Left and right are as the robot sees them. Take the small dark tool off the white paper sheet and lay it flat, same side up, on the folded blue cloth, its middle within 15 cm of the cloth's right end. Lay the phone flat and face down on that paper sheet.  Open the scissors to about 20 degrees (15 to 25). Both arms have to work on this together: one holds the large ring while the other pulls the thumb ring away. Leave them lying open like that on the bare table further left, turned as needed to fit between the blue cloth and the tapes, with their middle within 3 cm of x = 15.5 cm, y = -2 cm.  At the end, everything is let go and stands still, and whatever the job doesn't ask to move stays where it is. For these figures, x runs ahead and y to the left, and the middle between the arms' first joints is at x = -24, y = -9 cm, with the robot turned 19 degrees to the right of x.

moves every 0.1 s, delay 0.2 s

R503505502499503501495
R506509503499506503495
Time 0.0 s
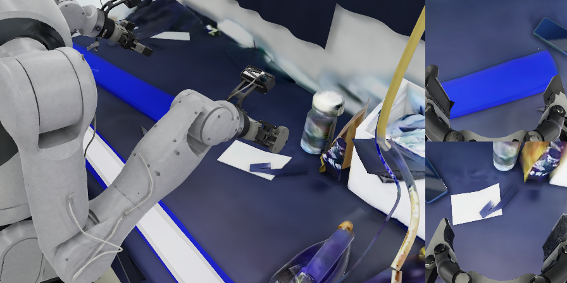C540 R530677473557556560573499432121e441675388 L451675568570558542552500414121e350670497

R511518508498510506486
R517524511497514508488
R518527515497515509481
R518526516498516509487
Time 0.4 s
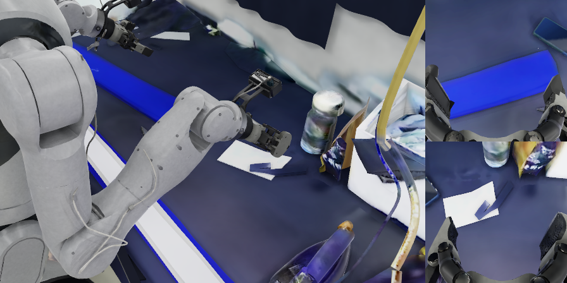C540 R534682473561561551565500424110e442675393 L451675568570558542552500414121e350670497

R518526515497516509481
R518527515497516509488
R518526516497516509481
R518527516497516510487
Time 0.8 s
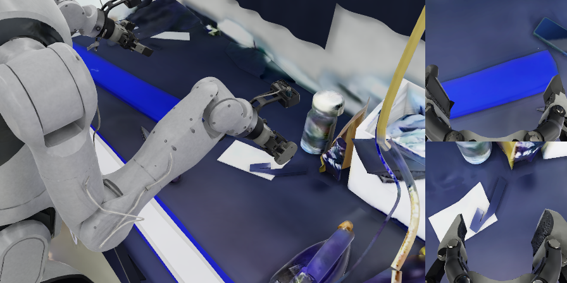C540 R542693477563570533544503410088e447675407 L451675568570558542552500414121e350670497

R510515512499509506492
R509513509499508505488
R512516507498510505489
R512516509498510505492
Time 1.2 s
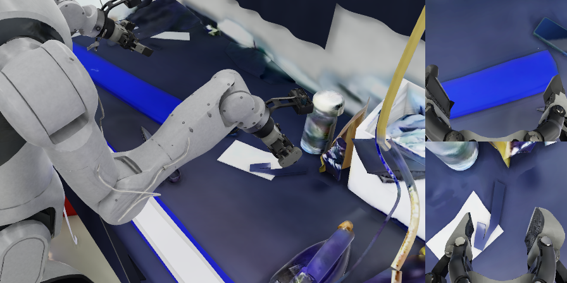C540 R548702482560578519527503404070e452671420 L451675568570558542552500414121e350670497

R507508507499505503500
R505507505499504503488
R506508504499505503489
R506508505499505503493
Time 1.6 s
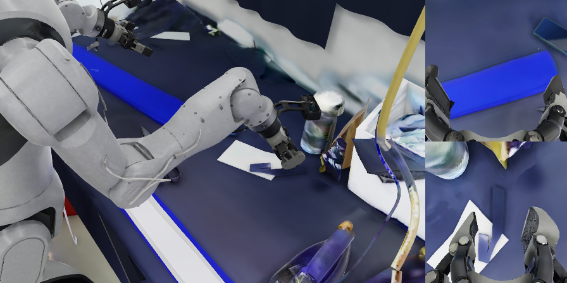C540 R551707484557581511516502401059e457668426 L451675568570558542552500414121e350670497

R505506504500504502500
R505505504500504502500
R504505503499504502500
R504505504499503502500
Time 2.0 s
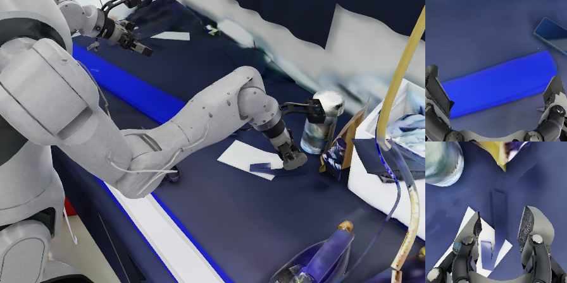C540 R554710485555583506509501400050e460665430 L451675568570558542552500414121e350670497

R504505504499503501500
R503503503
R500501502
hold
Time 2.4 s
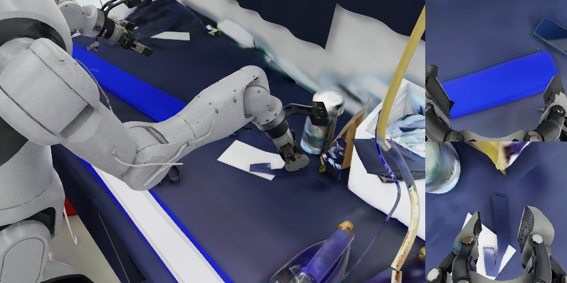C540 R555712486553585502505500400050e462663433 L451675568570558542552500414121e350670497

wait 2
R499503501
R498505501
R497507500
R497507500500500501495
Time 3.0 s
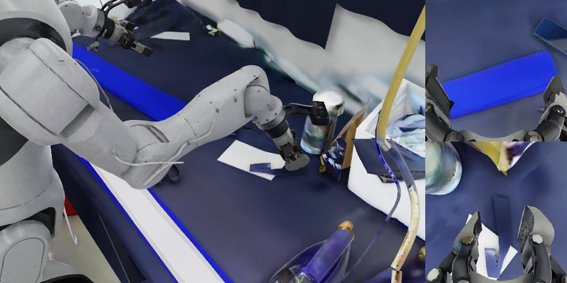C540 R555713486554584502504500400050e462662433 L451675568570558542552500414121e350670497

R497508500500499501495
R497507500
R497508500
R499508500
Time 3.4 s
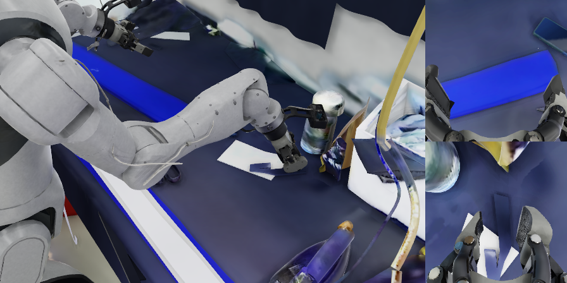C540 R555715486553585503505500400046e462663433 L451675568570558542552500414121e350670497

R499507500
R499507500
R499507501
R499507500
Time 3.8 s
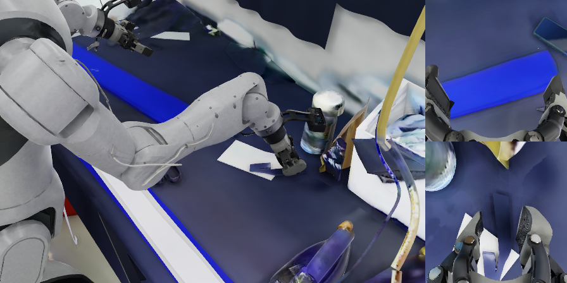C540 R554717486553585503505500400046e461663433 L451675568570558542552500414121e350670497

R499507500
R499508500
R499507500
R500500500
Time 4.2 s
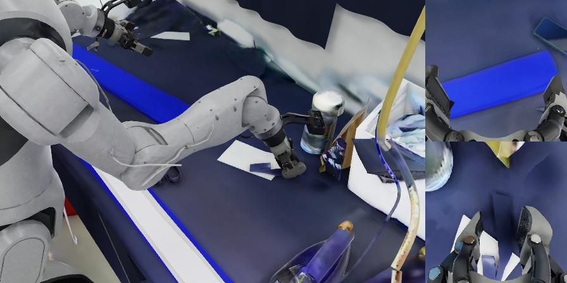C540 R554720486553585503505500400046e461663433 L451675568570558542552500414121e350670497

R500500500500500500500
hold
hold
hold
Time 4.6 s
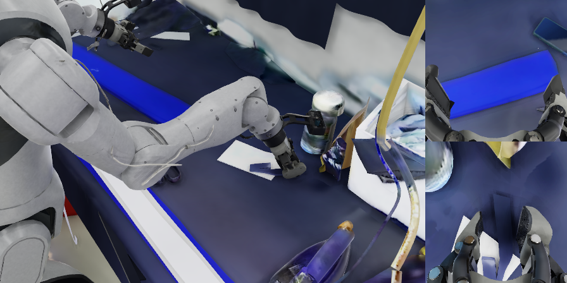C540 R555720486554584503505500400046e461663433 L451675568570558542552500414121e350670497

R500500500
R500500500500500500460
R500500500500500500460
R500500500500500500466
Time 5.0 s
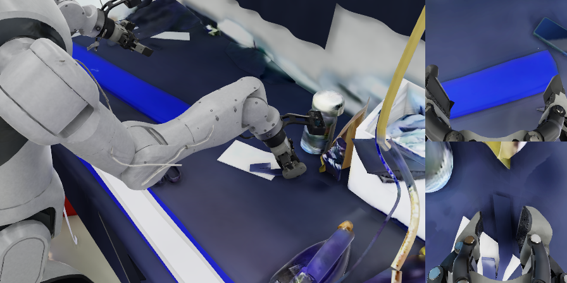C540 R555720486554584503505500400040e461663433 L451675568570558542552500414121e350670497

R500500500500500500467
R500500500500500500467
R500494500
R500488500
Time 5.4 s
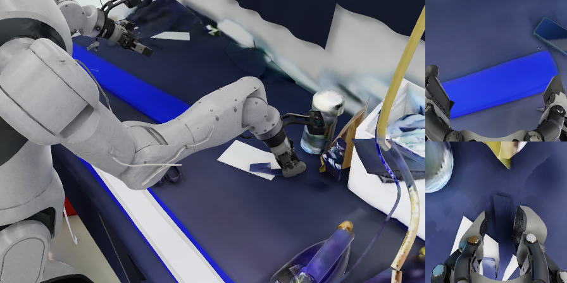C540 R555720486554584503505500400034e461663433 L451675568570558542552500414121e350670497

R501478500
R502473499
R502470500
R502470500
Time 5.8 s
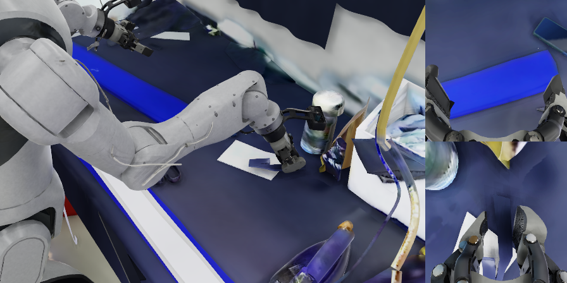C540 R554715486553585503505500400034e461663433 L451675568570558542552500414121e350670497

R503479501
R504490500
R502498499
hold
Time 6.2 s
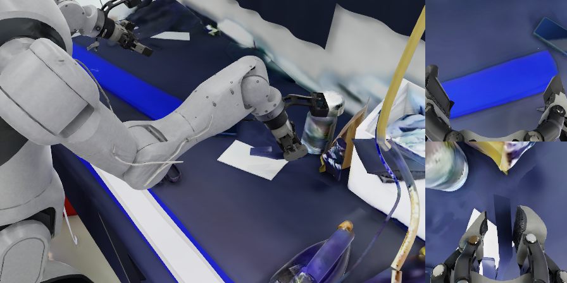C540 R554706486553584503505500400034e462663433 L451675568570558542552500414121e350670497

R501498500
R501498500
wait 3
R496499504500497500490 L498499500497501500500
R491499507500494500490 L496498499495501500500
R480499514500488500490 L492494501490502501500
R472500519500483501490 L489492499486503501500
R467500522500481501490 L488489503486502500496
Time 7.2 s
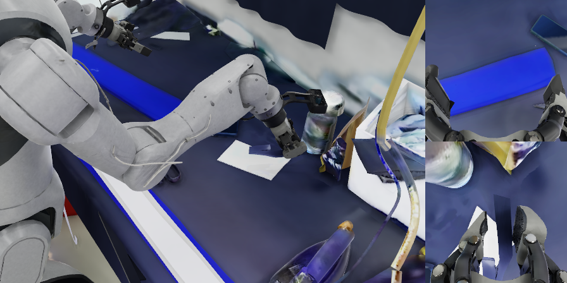C540 R553705488554584505509500400034e462663432 L450676567570560539551496414121e350671497

R467500522500481500490 L487491502485503501500e496495530
R467499522500481500490 L487490502485503501495e490492536
R467499522500481501490 L486491504486503502500
R468500522500481501490 L487492502485503501500
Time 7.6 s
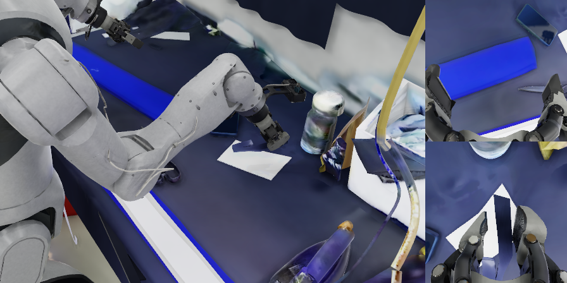C540 R541704497550584520537500407034e456667429 L446673565571568518546475415117e352669507

R469500522500482500490 L488491502485502501500e470479541
R481501513500489500490 L490496504492501502500e472481532
R481501514500489500490 L490497502492502502500
R476502518500485500490 L489496497487503502500
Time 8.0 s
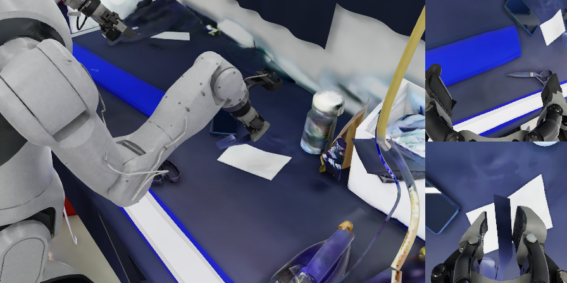C540 R529704506543584532559500420034e453669427 L441669565571571501543458420115e345664520

R479502515500489501490 L492496502491501501500e482482521
R480502515500489501490 L491496503492502501495
R475502521500485500490 L489497498488503502495
R479502518500488500490 L492496501491501501500e486482517
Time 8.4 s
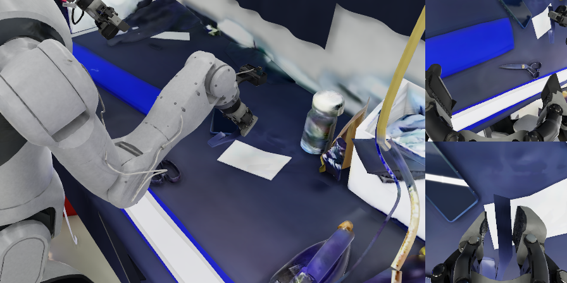C540 R521704512537585538572500431034e452669426 L438667564569571488541448425115e339658529

R479502518500489500490 L492495502491502501500e486481517
R475502522500486500490 L489496499487503502500
R478502520500488501490 L491497501490502502500
R479503520500488501490e507497503 L492496501491502501500e490483513
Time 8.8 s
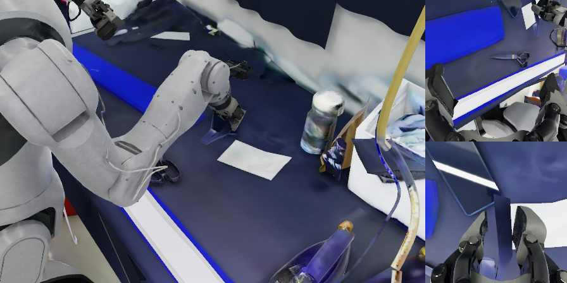C540 R514705517531585543582499443034e452669426 L435665563568569476539438431111e334652534

R475503524500486500490e509496504 L491495499488502501500e487478515
R479503519500488499490 L491497502491501502500
R480504519500488500490 L491498500491502502494
R476505523500486500490 L490495498488503501494e492480513
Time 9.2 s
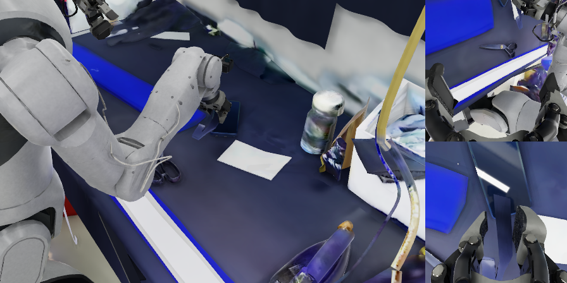C540 R503705527520585549592500461034e454668428 L431663563566565462538428442111e331645540

R478503521500488500490 L491496501490502501500e491478513
R477502522500488501490 L491497502490502502500
R475504525500486501490 L491495499488503502500
R477503523501488500490e509491511 L492495500490502501500
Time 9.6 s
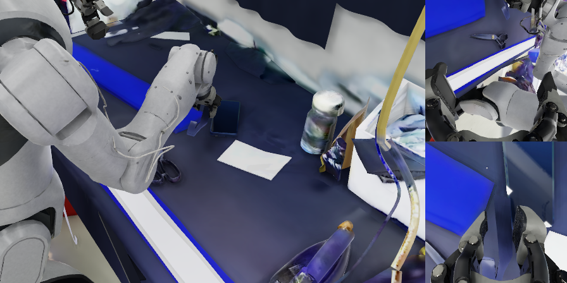C540 R495707535512585551598499478034e455666431 L427661562564559450537420453106e328638544

R477503522500488500490e510490511 L495499501496501501500
R476505523500486500490 L498501501e493483506
R479504521500488500490 Le492480506
R477503523500487500490 L498501501
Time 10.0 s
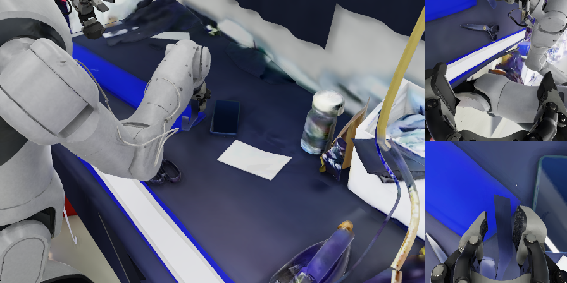C540 R486708542503585553600500494034e458663435 L425660562562554443537416461106e327634546

R474503525500485500490
R476502522500488500490
R476504522500488501490 Le494479506
R475507524500487501490e506471526 Le493475507
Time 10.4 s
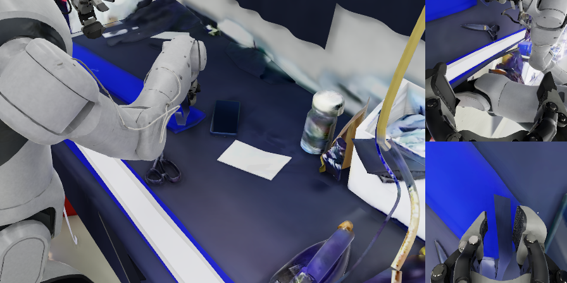C540 R476711552492585552599499516034e460656444 L425660562562554443536416460106e325628548

R479506519500490500490e505472523 L498502501
R492509509499494498490
R497514504 Le496483504
R498512501 Le496479505
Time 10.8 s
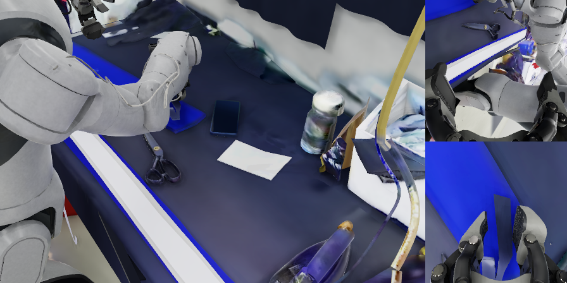C540 R468713560484585551595500530034e461647452 L425660562561554443537416460106e324624550

R497507500 L499501502
R498503501
R498501501
R498500501501500501515
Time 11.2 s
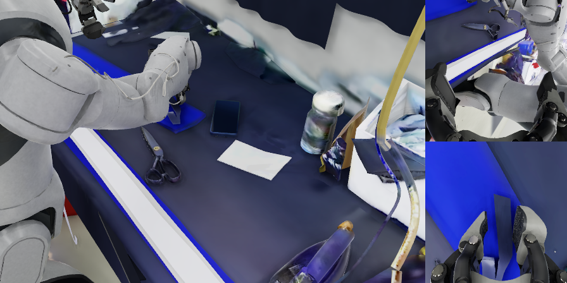C540 R468717560484585550595500531034e460645454 L425660562561554442537416460106e324620551

R498499501501500501515
R498500501500500500513
hold
hold
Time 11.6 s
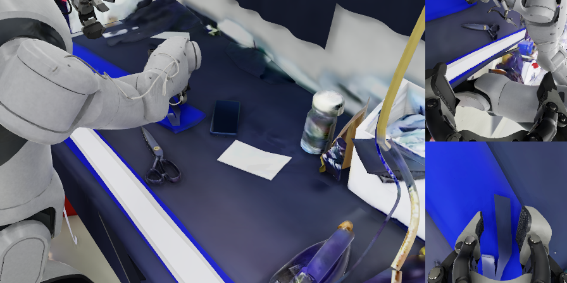C540 R468717560484585550595500531046e460645454 L425660562562554443537416460106e324620551

hold
hold
R500494500
R500489500
R500491500 Le498489502
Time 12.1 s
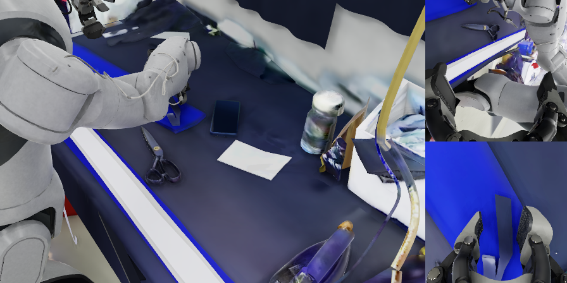C540 R467717560484585550595500531047e460644454 L425660562562554443537416460106e324619551

R501493499 Le498488502
R501493499e508500497 L498501500
R501492500e509499497
R505494498
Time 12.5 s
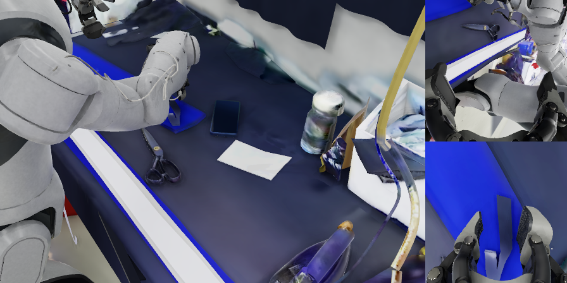C540 R467713561483585550595500531047e461646453 L425660562562554443537416460106e323617552

R504493499
R502493499
R501494500 Le499490502
R501498500 Le499491502
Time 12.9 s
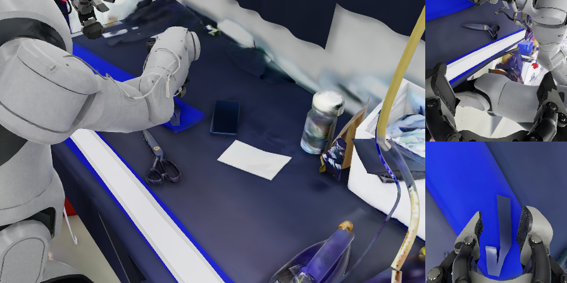C540 R467710561484585550595500531047e463645452 L425660562562554443537416460106e323616552

hold
hold
hold
hold
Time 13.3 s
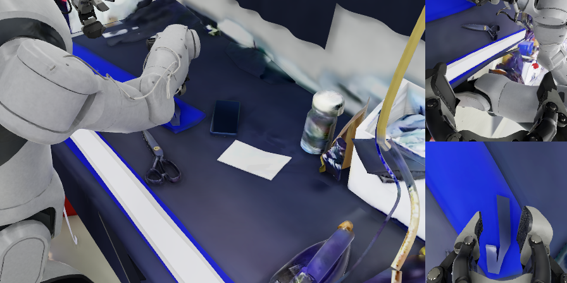C540 R467709561484585550595500531047e463646452 L425659562562554443536416460106e323615552

hold
hold
hold
hold
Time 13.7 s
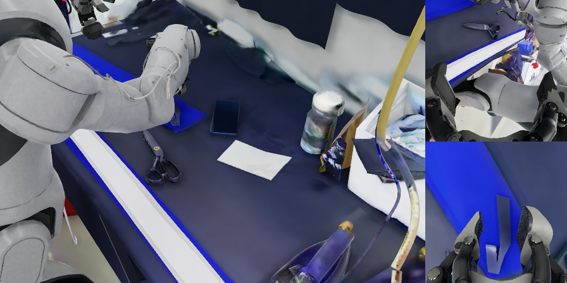C540 R467709561484585550595500531047e463646452 L425660562562554443537416460106e323615552

hold
R509500496500502500509
R517500492500504500509
R527500487500507500518
R531500484500509500513
R533500484501509500508
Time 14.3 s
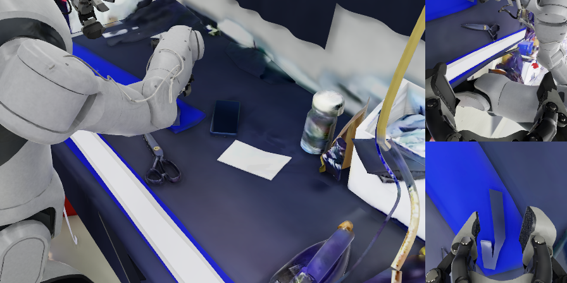C540 R472709559486585551596500527057e465647450 L425660562562554443537416460106e323614552

R532500484501508500513
R533500483500508500512
R534500484500509499508
R534500484500509499514
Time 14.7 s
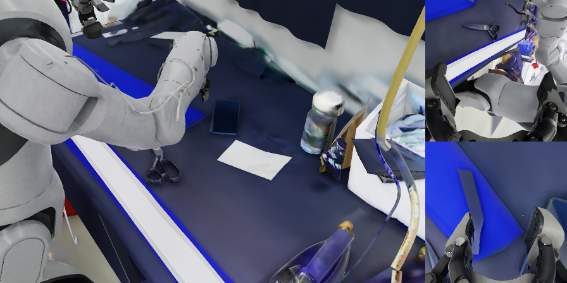C540 R485709553492585552599500515075e469651443 L425660562562554443537416460106e323614552

R533500484500509500513
R532500485500508500508
R520500490500505500500
R516499492500504500512
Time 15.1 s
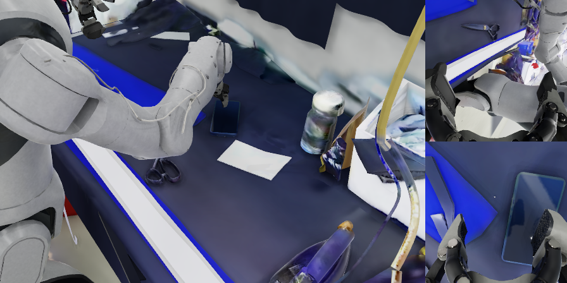C540 R498709546499585553600499503091e473653439 L425660562562554443537416460106e323614552

R515499493500504500512
R516499492500504499508
R513499494500503499500
R510500495500503500500
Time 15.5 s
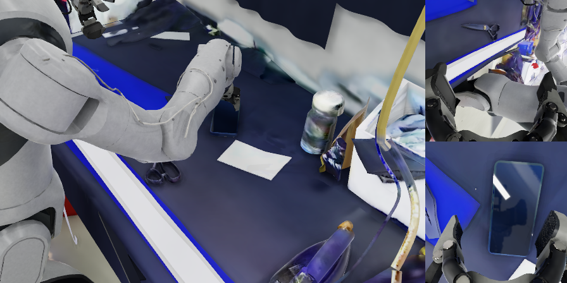C540 R505709543503585553600499496102e475653436 L425660562562554443537416460106e323614552

R508500496
R507500496500502500500
R507500496
R507500497500502499500
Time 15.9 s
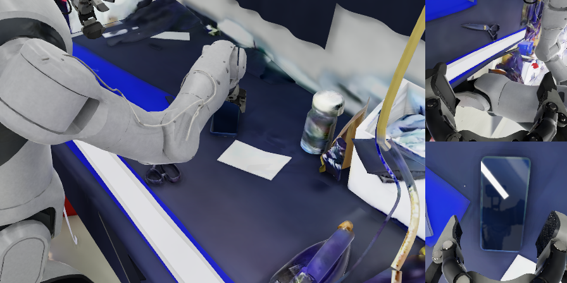C540 R509709541505585553600499492103e476653435 L425660562562554443537416460106e323614552

R506500497
R503499499
hold
hold
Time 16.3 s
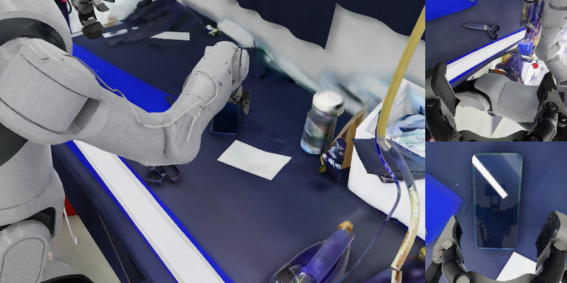C540 R511709540506585552599498490103e476653435 L425660562562554443537416460106e323614552

hold
R499505501
R498510502
R497520502500500500491
R495526503500499501491
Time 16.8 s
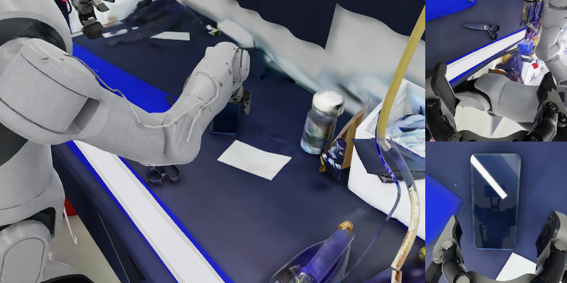C540 R512709540507585553599498490103e476653435 L425660562562554443537416460106e323614552

R495524501499499501494
R497518500
R499510502
R499507501
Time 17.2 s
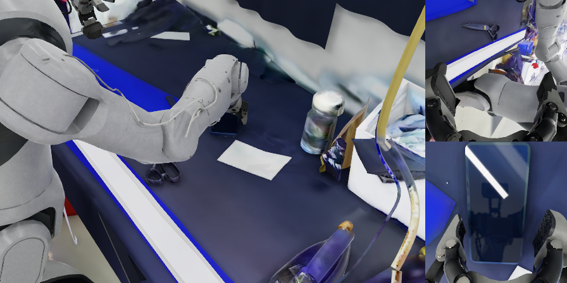C540 R511718540506585552600499490094e475653436 L425660562562554443537416460106e323614552

R499503501500500500460
R498500502500500500460
R499501500500500499460
R500501500500500499460
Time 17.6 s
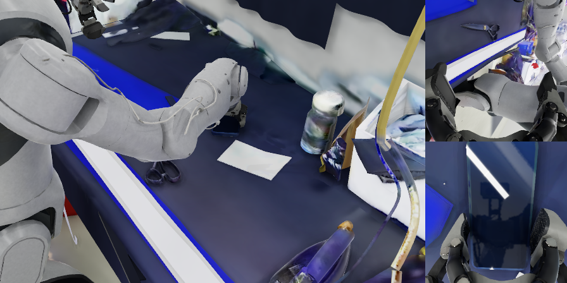C540 R511720541506585553600499490083e475653437 L425660562562554443537416460106e323614552

R499501500500500500460
R499501500500500500460
R500495500
R500489500
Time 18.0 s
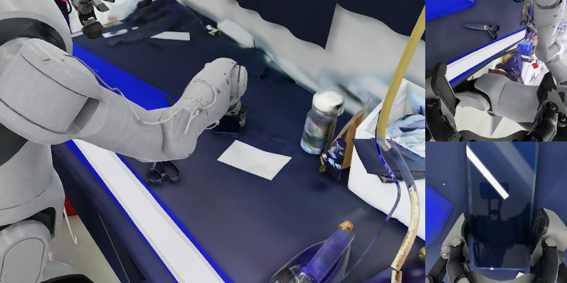C540 R511720541506585553600499490082e474653437 L425660562562554443537416460106e323614552

R500477501
R501468502
R502477503
R502490502
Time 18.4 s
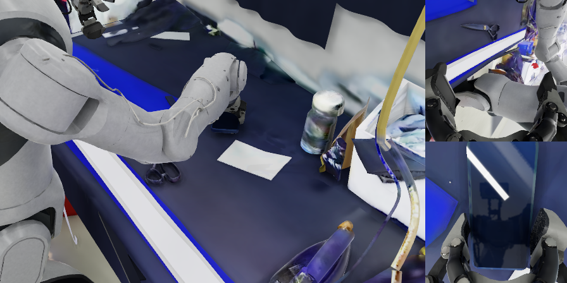C540 R510716540506586551600499491082e475653436 L425660562562554443537416460106e323614552

R501497500
R501497501
R501497501
R501498501
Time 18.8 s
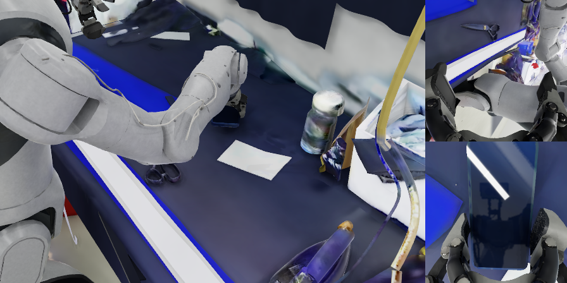C540 R510712541506585552600498491082e475653435 L425660562562554443537416460106e323614552

R501498501
R501498501
hold
hold
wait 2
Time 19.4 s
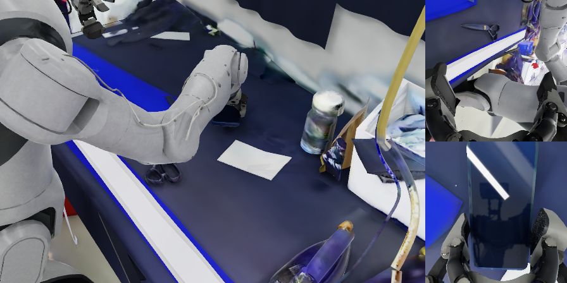C540 R511712541506585552600498490082e476654435 L425660562562554443537416460106e323615552

R498495498502498499490 L504500498
R497490496505496497490 L507500495498500500500
R494482491509493493490 L514499490496500500500
R492476487511491491490 L519499487494501501500
R490474485512490490490 L521499485494502500500
R491474485513490489490 L522498485494501499500e516513504
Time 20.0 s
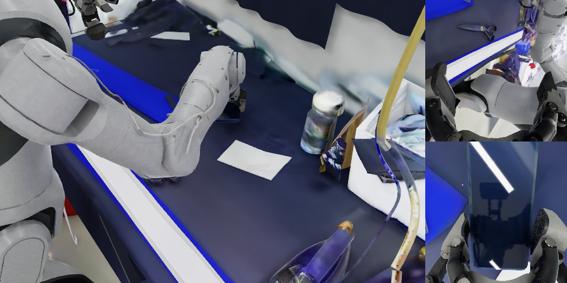C540 R509705539508579561600493497082e476658428 L429660560561552441537415464106e325617553

R490478485513489489490 L522499485494501500500e516510504
R490482485513489490490 L522499486494501501500
R491485485512490490490 L522498486494501500500
R492486485512490490490 L522498486494501500500
